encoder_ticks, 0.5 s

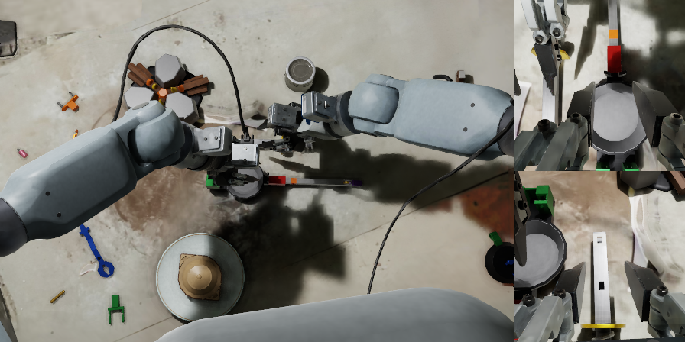R joints -11 58 -79 65 45 3 -21, 423 -33 53, 12 63 -77, 98 -18 1, 35. L joints 20 -58 58 -77 -13 14 39, 349 -12 78, -9 -53 -84, -98 17 -1, 32. Camera 117 19 1204, 20 -3 -98, -14 -99 0
1921,2708,1149,2784,2560,2085,1812,35,2279,1392,2704,1176,1898,2206,2496,32

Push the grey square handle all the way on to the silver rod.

1911,2733,1144,2756,2563,2074,1812,34,2279,1392,2704,1176,1898,2206,2496,32
